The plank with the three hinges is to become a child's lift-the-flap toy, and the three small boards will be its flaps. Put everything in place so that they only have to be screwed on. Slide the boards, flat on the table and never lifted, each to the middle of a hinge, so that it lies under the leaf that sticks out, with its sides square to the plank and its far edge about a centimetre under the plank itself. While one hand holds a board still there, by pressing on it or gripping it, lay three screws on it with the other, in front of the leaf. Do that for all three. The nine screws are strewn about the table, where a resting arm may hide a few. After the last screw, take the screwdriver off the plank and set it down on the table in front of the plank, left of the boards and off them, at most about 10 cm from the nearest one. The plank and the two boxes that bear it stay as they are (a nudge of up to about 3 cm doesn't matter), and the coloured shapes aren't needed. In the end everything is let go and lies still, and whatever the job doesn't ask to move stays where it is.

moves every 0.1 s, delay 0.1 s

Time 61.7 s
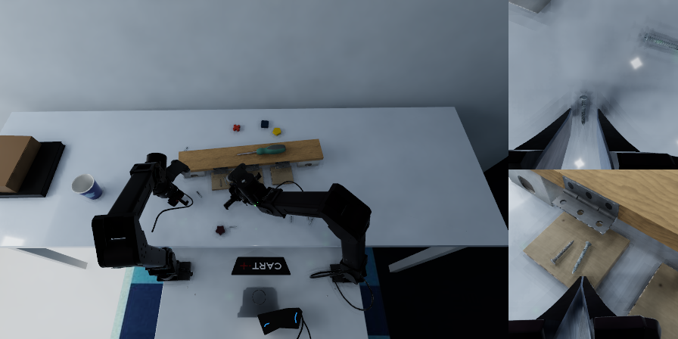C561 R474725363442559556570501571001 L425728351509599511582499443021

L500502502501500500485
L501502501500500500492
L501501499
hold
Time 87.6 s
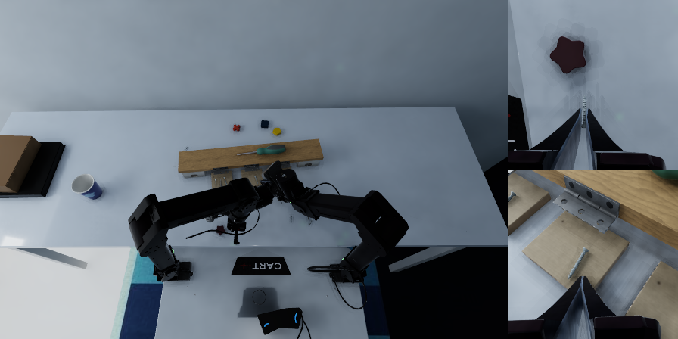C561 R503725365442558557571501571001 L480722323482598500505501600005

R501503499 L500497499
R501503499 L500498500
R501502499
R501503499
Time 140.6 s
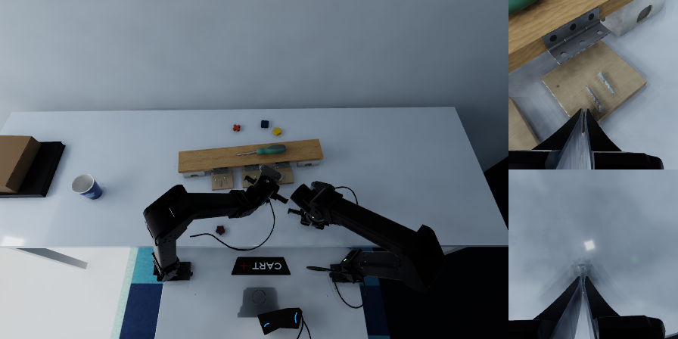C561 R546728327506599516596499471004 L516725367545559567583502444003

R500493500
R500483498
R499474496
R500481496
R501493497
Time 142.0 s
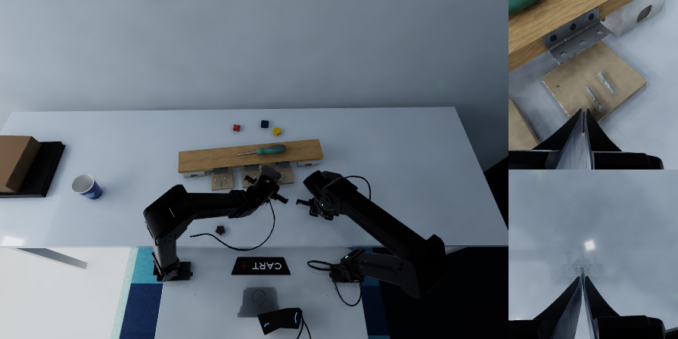C561 R553721335503599515597501475004 L516725367545559567583502444003

R497498526502490505500
R491498525501490505500
R486498529500489506500
R486498531501490506500
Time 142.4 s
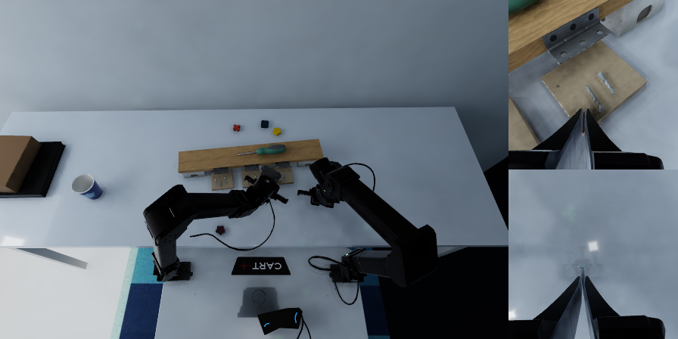C561 R552721346496599515599507486004 L516725367545559567583502444003

R484497531502490506500
R482497533501490507500
R484497530501491506500
R479498526501491506500
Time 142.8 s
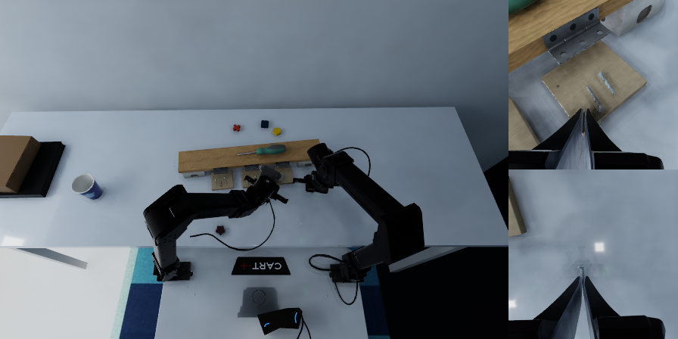C561 R547721357489598515599512496004 L516725367545559567583502444003

R473497525501491506500
R473498521501492505500
R474497517501494504500
R475497513500495504500
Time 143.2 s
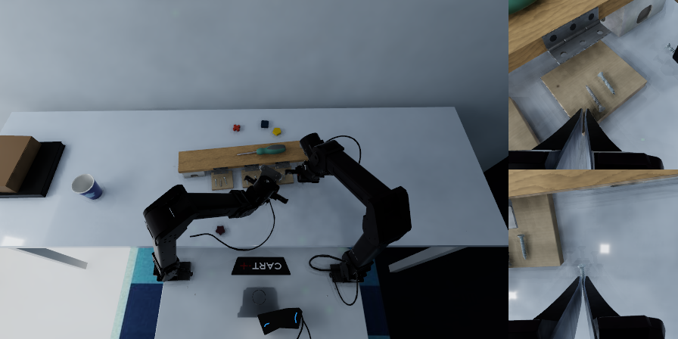C561 R538721365484598514599516505004 L516725367545559567583502444003

R476498510500496504500
R484499505500498503500
R488501504500498503500
R489502506500499503500
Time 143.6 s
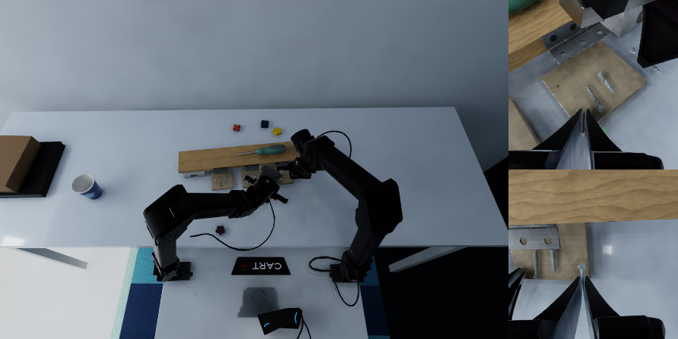C561 R533721368481597513598518508004 L516725367545559567583502444003

R488503506500498503500
R489502505500499503500
R492503504
R494504503
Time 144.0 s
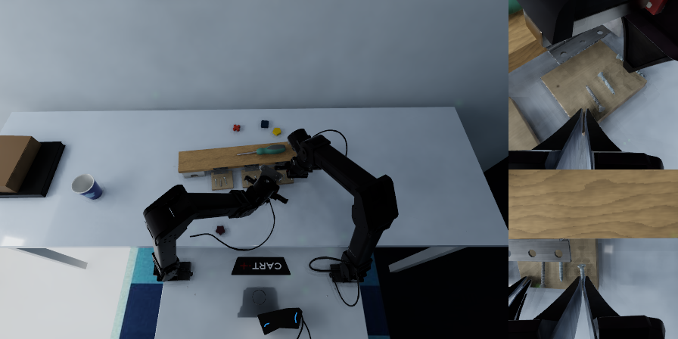C561 R530723369481597513598518509004 L516725367545559567583502444003

R495506503
R496506502
R497504501
R497501500
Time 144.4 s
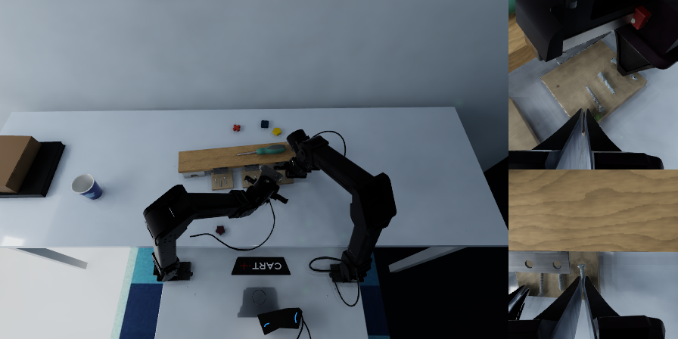C561 R530725370480597513598518509004 L516725367545559567583502444003

R497500500
R497499500
R497499500
R497499500
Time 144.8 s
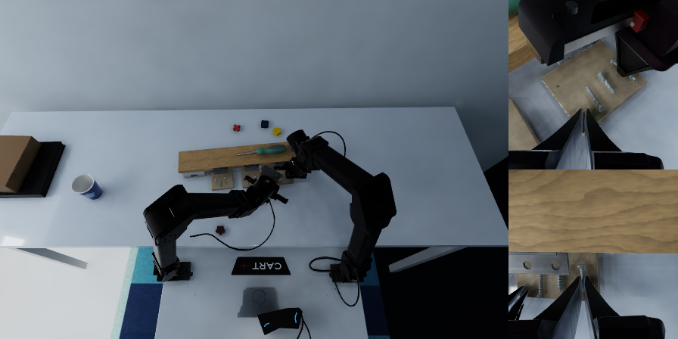C561 R530725370480597513598519509004 L516725367545559567583502444003

R498499500
hold
hold
hold
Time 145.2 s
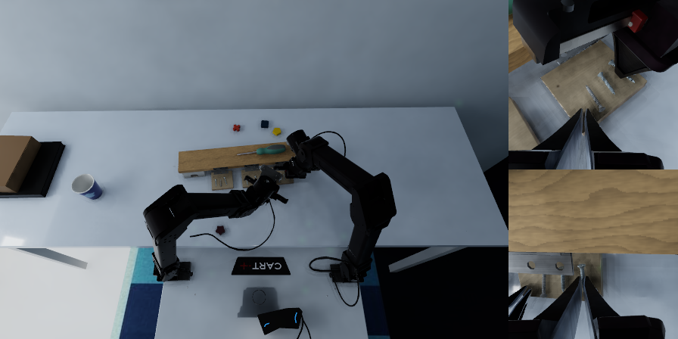C561 R529725370479597513598520509004 L516725367545559567583502444003

R499499500501499500508
R500499500501499500508
R500499500500500500506
hold
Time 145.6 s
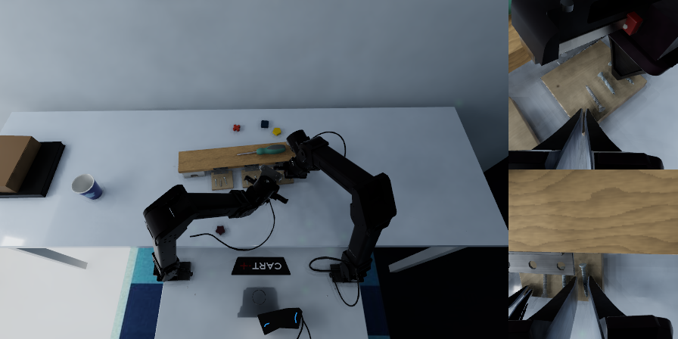C561 R529725370478597513597521509011 L516725367545559567583502444003

hold
hold
hold
R501492499
R501484497
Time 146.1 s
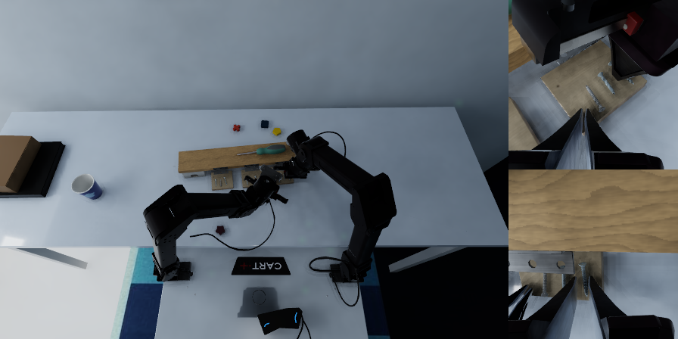C561 R529724370479597512597520509012 L516725367545559567583502444003

R510482496503499499500
R518486496506498499500
R528492495509496498500
R534495496511494498500
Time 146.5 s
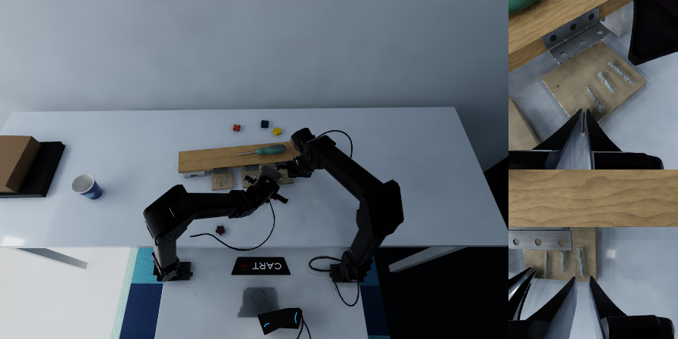C561 R535719368479596518597519512012 L516725367545559567583502444003

R531494497513493498493 L501497501
R526494497515492499493 L502494503
R520494496516491499500 L502485502
R517493496517490500500 L502475502
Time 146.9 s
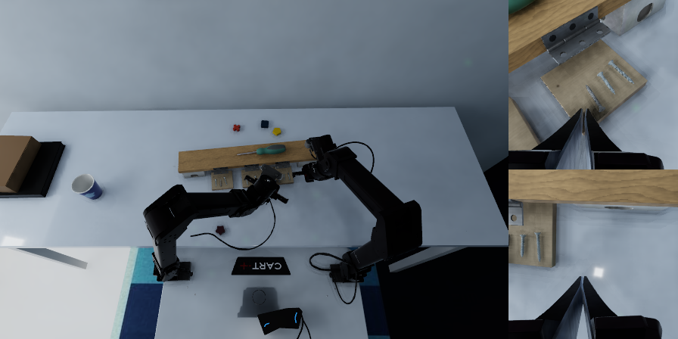C561 R547717365479592532596515522000 L516725366543561566583503444003

R512493496517490501505 L502462505500503498500
R509493496516491501505 L504449510501506496500
R505495498513492501505 L506449512503506495500
R506494497514492502500 L505452512502509497500
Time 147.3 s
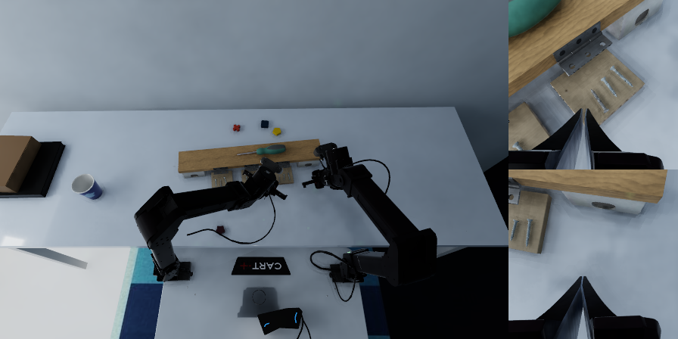C561 R551714363474585546593510534001 L515716367545566561580502440003

R508493495516490503500 L504451513501511498500
R505494497512492502500 L504457511502509496500
R500494497513491502500 L504463513502511497500
R497494494515490504500 L503466515501514499500
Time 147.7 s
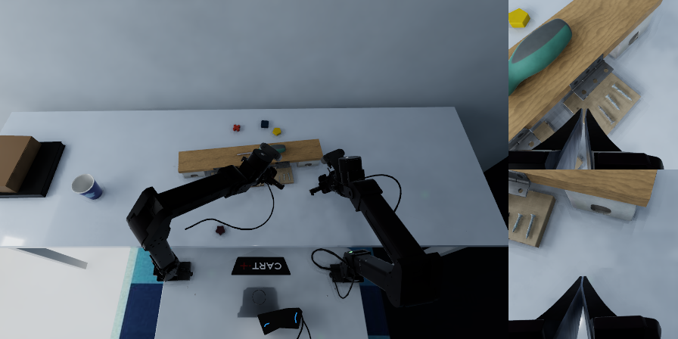C561 R554713361467576556590507544001 L514707370549570551572500431003

R489492492517489505500 L502466520501517500500
R480491494517489505500 L501472519501519501500
R478492495514491504500 L502480517501520501500
R482493497511493503500 L502483516502519501500
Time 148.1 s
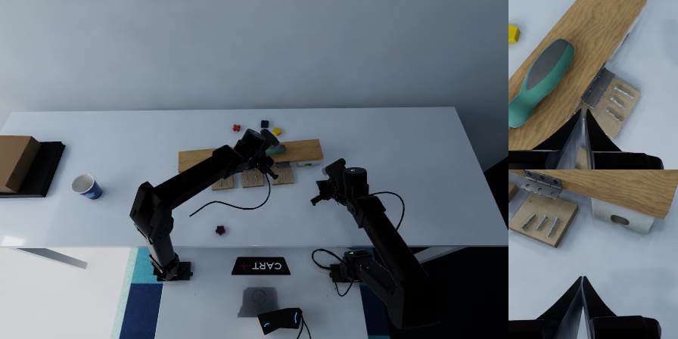C561 R550711357456563564584502555001 L512702376555575536556498417003

R489495500506496502500 L503483515503518501500
R495497502503498502500 L503484515503517501500
R497499502 L503484515503515500540
R498499501 L502485515503514500540
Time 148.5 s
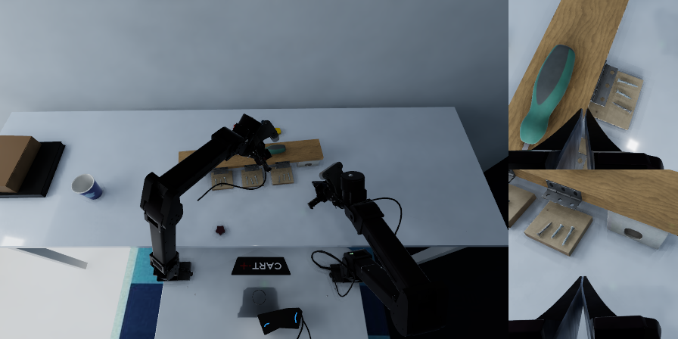C561 R548710357454559566582500557001 L511701380556580521540496408015

R498500501 L502485514504514500539
R498499501 L503486513504513499520
L503488513505513499508
L503489513505512499500
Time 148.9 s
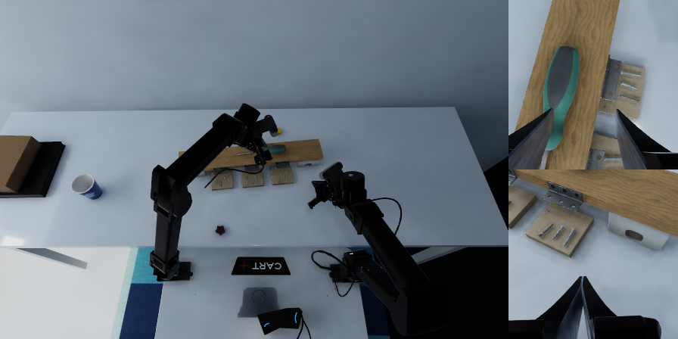C561 R547710357453559566582501558001 L510702383555583510526495404054

L502490513505512499500
L503490512505511499500
L504489510505508498500
L504489509505507498500
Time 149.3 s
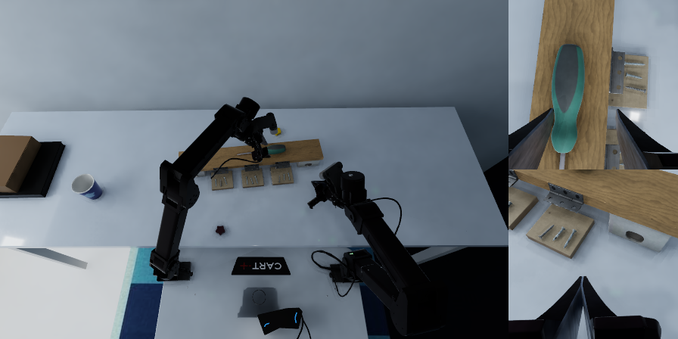C561 R547710357453558566582501558001 L509703386553585503515494401054

L504490510505507498500
L504490510505506497500
L503491510505506497500
L504490511505507497500
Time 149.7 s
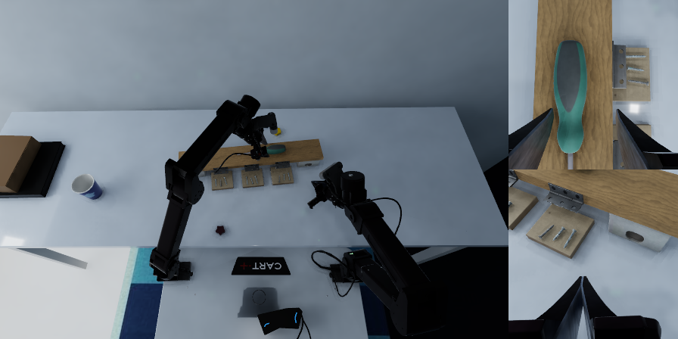C561 R547710357452558566582501558001 L508704387551586499508494401054

L505490509505505497500
L505490506505503497500
L506487506506502496500
L506486507506501495500
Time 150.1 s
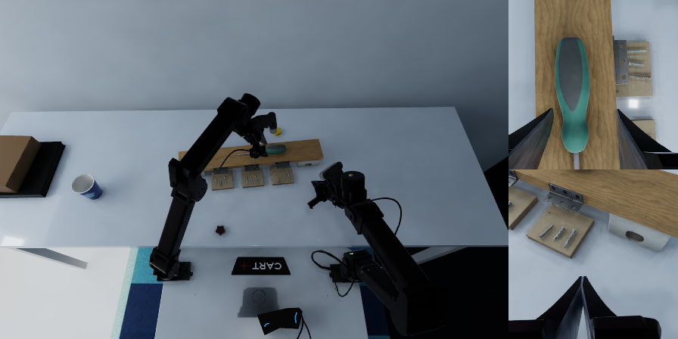C561 R547710357453558566582501558001 L508704388550586497504494400054

L506487507506501495500
L506488507506501495500
L505488505505501496500
L503490503503500497500
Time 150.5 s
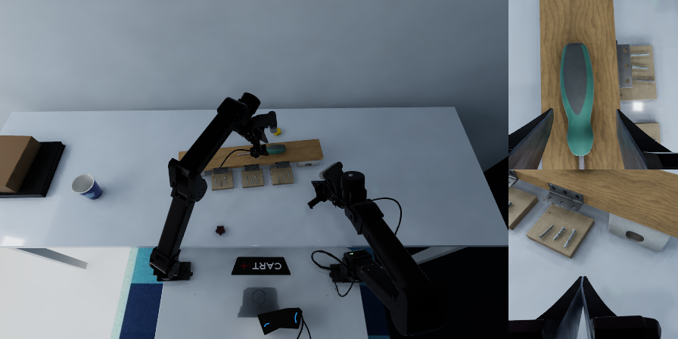C561 R547710357453558566582501558001 L509703389553585499504497400054

L502494502
L501497501
hold
hold
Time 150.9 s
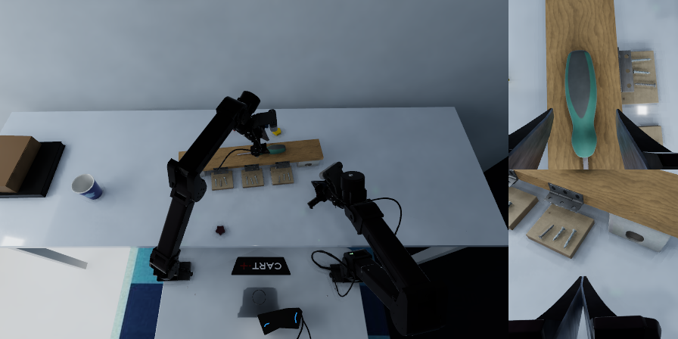C561 R547710357453558566582501558001 L510701390554584501503499400054

hold
hold
L504507501500497500500
L509513502500494500500
L511516505500493500500
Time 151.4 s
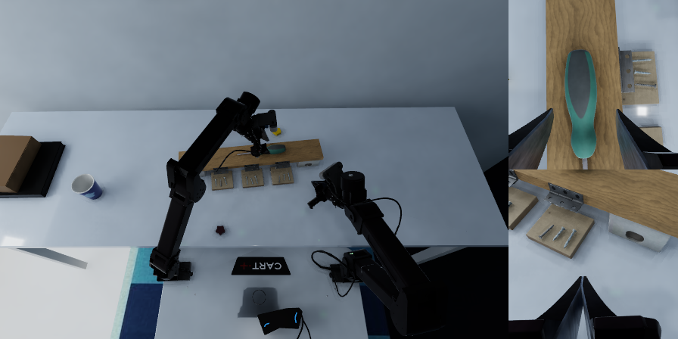C561 R547710357453558566582501558001 L510704390554584502506498400054

L511516505501493501500
L506513504501495501500
L503511504501497501500
L501507503
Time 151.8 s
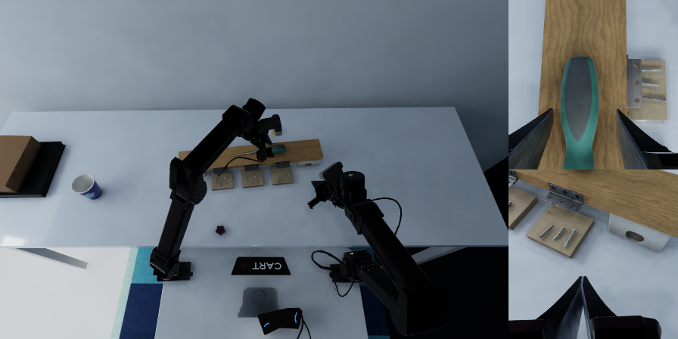C561 R547710357453558566582501558001 L514709390554584504511497401054

L499506503
L499504502501499501467
L499501502502499501467
L499500502502499501478
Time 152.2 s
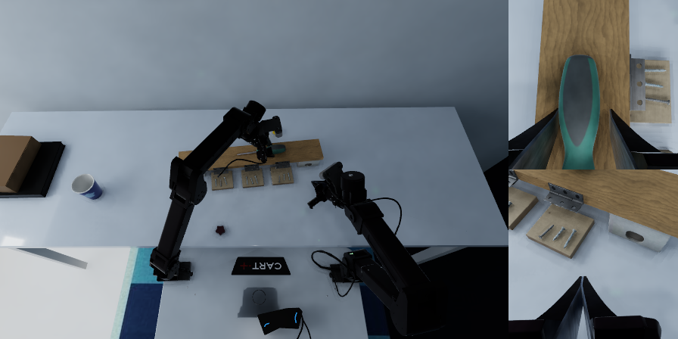C561 R547710357453558566582501558001 L514711390554584504511498401032

L499500502501499501489
L499500502501499501489
L499500502501499501489
L498495501
L497491501
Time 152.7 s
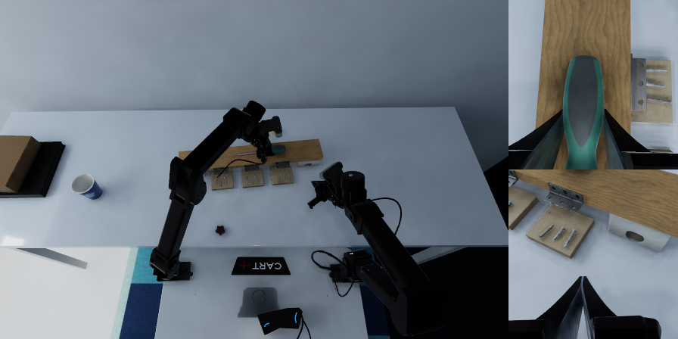C561 R547710357453558566582501558001 L514711390553585505512499401032

L496483500
L495478499
L496486499
L497497498
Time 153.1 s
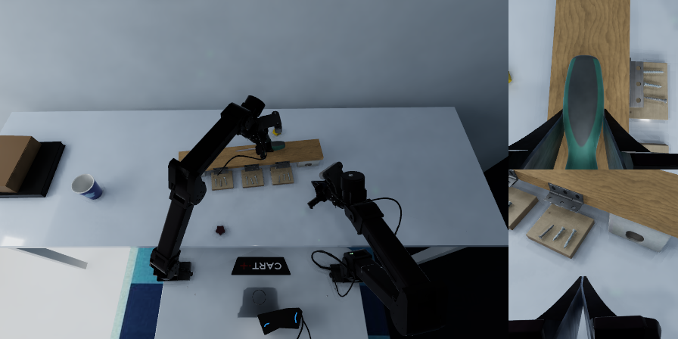C561 R547710357453558566582501558001 L512704391553584507513500401032

L499501498
hold
hold
hold
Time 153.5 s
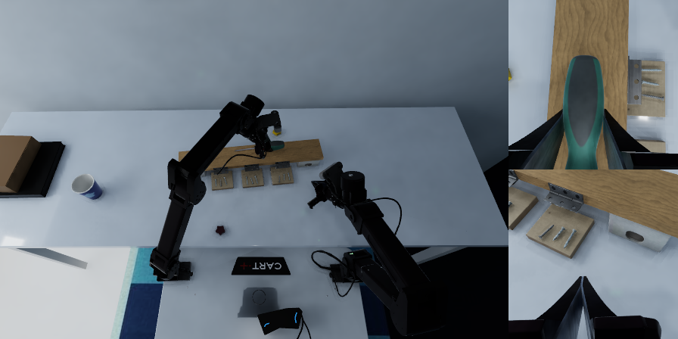C561 R547710357453558566582501558001 L512704390553585506513499401032

hold
L497501493499503499490
L494502486499505499490
L492501480500507499490
L492498479502508499490
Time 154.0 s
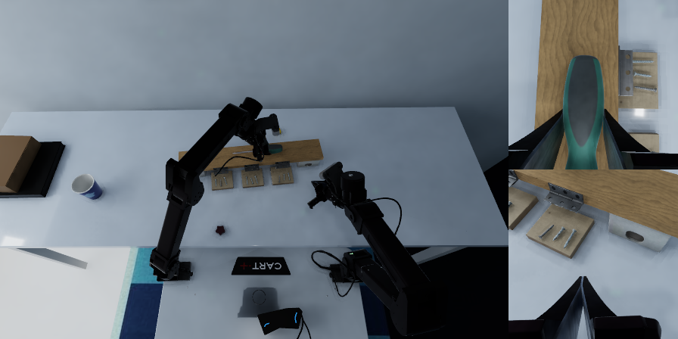C561 R547710357453558566582501558001 L510706386552585502509497400032

L492499477501509498490
L491501475501509499490
L488501472501510499490
L486501470501512498490
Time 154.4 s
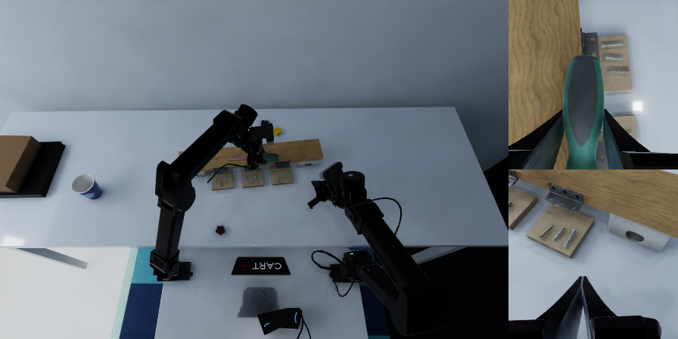C561 R547710357453558566582501558001 L505707376552585497498497400032

L484502468501514498490
L481504468501516498490
L485503476500512499490
L483503477500514499490
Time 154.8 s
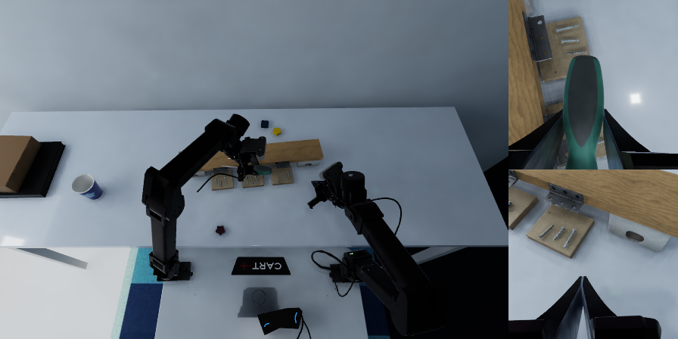C561 R547710357453558566582501558001 L499708366552585489482498402032

L478505474499516499490
L480505476499514499490
L478505476499516499490
L475506474499518499490
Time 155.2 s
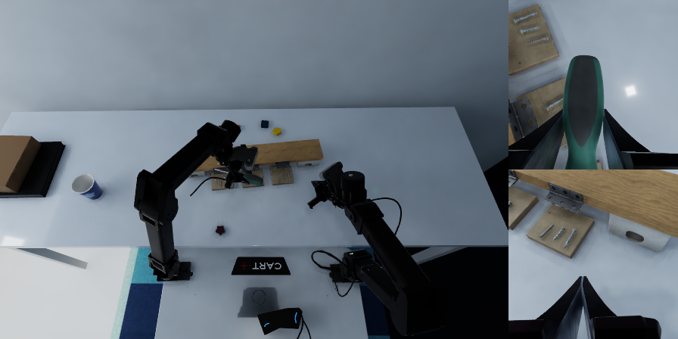C561 R547710357453558566582501558001 L491709358550584480465499406032

L480505479499514499490
L479505479499515499490
L475506476499518499490
L479504479498514500490
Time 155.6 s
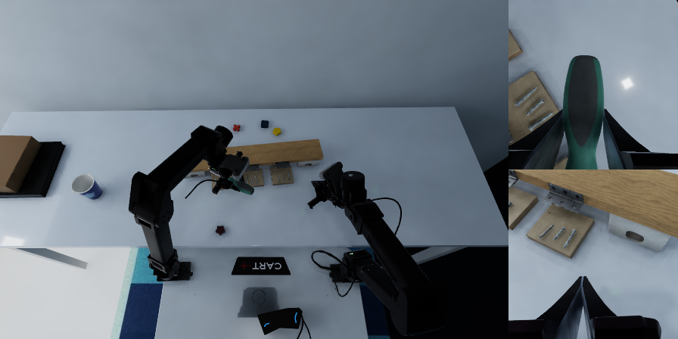C561 R547710357453558566582501558001 L483711351546584471447500415032

L478505478498515500490
L474507476499518500490
L477506479498514501490
L476506479499515501490
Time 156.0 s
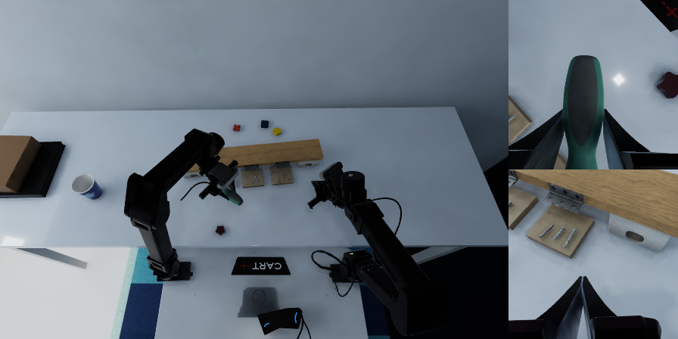C561 R547710357453558566582501558001 L475713344541584463433500426032

L473507475499518501490
L477505479498514501490
L475505482498515501490
L470507483498518501490
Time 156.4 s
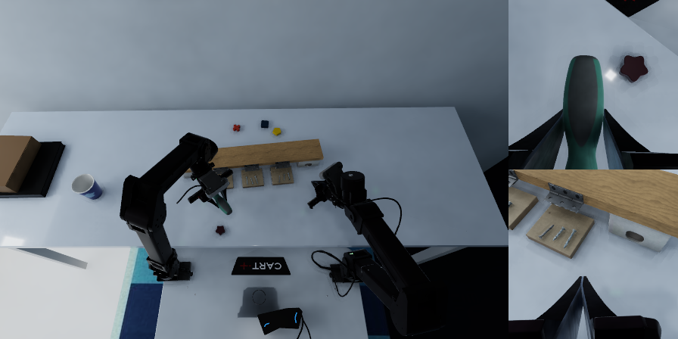C561 R547710357453558566582501558001 L468715339535584457421502439032

L462509487498522502490
L462508494498523502490
L474506496497516501490
L478506497497514501490
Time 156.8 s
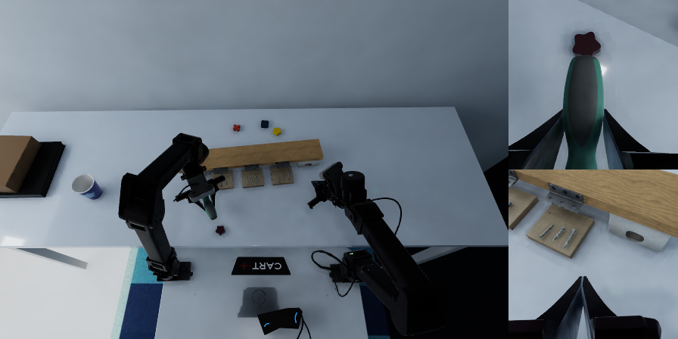C561 R547710357453558566582501558001 L456718338523584451409501459032

L479506498497513501490
L479506499497512502490
L486508496496508502490
L492510493496505502490
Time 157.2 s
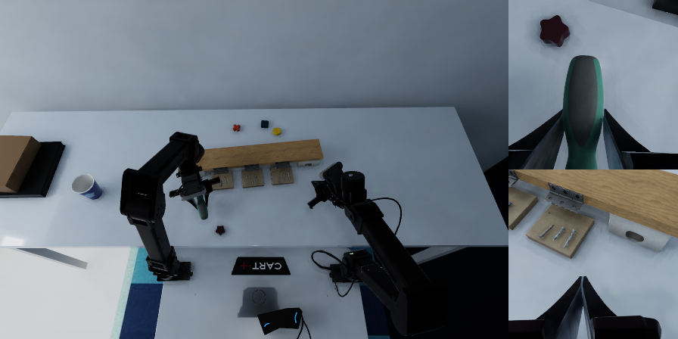C561 R547710357453558566582501558001 L450720339517584449404502471032

L494511492496503502490
L495510493497502502490
L496508493497501502490
L496508493497501502490
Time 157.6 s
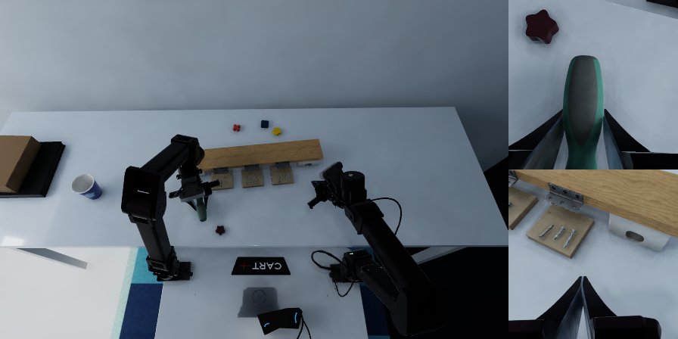C561 R547710357453558566582501558001 L450724338516584449404502473032

L497508492497501502490
L497508492497501502490
L497505493497501502490
L497502494496501502490
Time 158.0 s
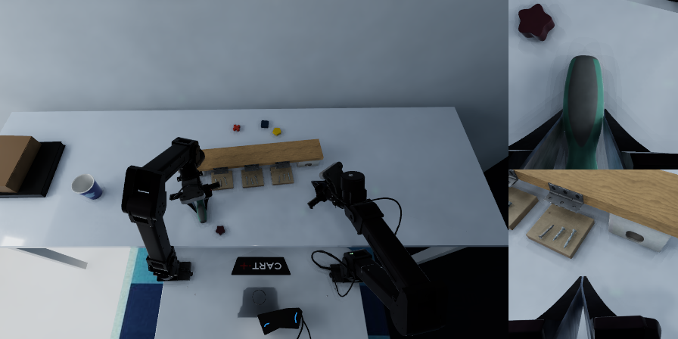C561 R547710357453558566582501558001 L450727338516584449404502473032

L497500494496500502490
L497500493496500502490
L497500493496501502490
L497500493496501502490
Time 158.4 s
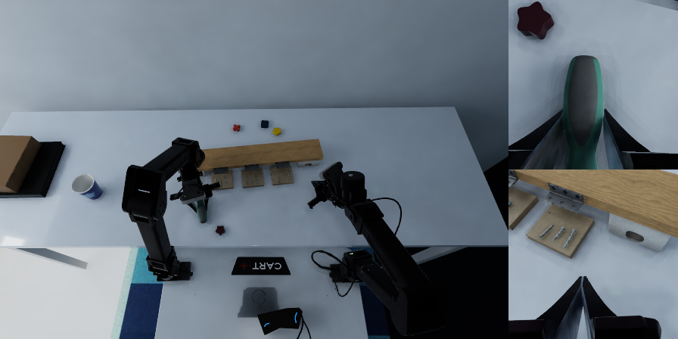C561 R547710357453558566582501558001 L449727338516584448404501473032

L497499494497500501490
L497500496
L498500497
hold
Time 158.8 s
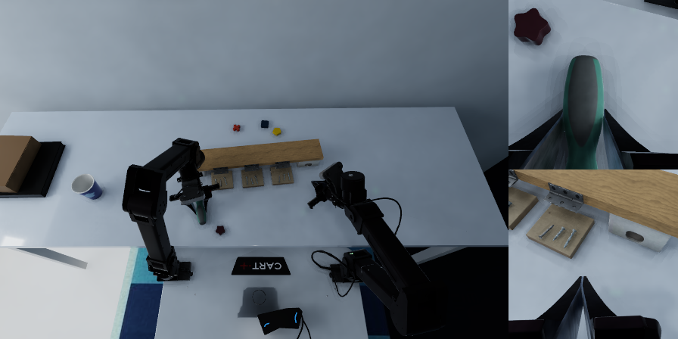C561 R547710357453558566582501558001 L449727336515583446404500473032

hold
hold
hold
L500500501500500501523
L500500501500500501523
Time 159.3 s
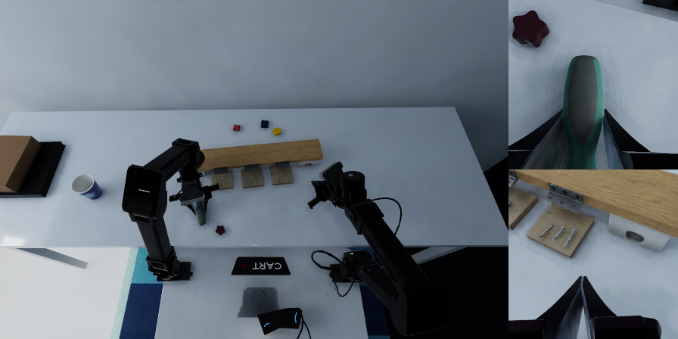C561 R547710357453558566582501558001 L449727336515583446404500473037

L501500501500500500517
hold
hold
hold
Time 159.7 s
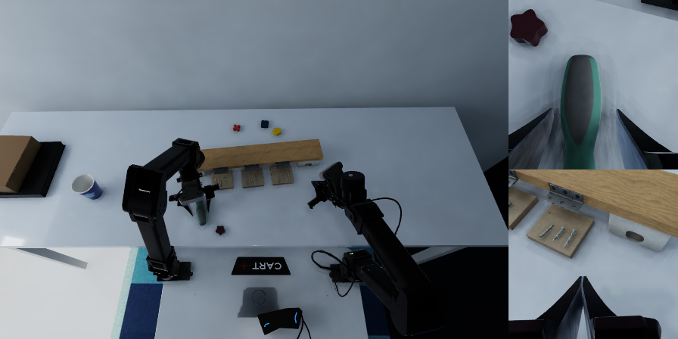C561 R547710357453558566582501558001 L449727336514583446404499474054

hold
L501491500
L501482500
L500474499
L500471498
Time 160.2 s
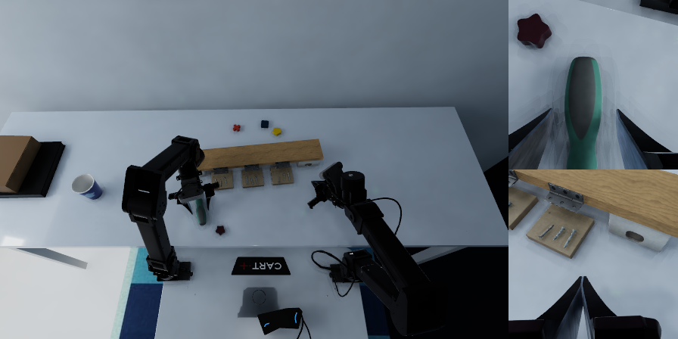C561 R547710357453558566582501558001 L449722337514583446404499474054

L500476498
L500481498
L500490498
L500495499
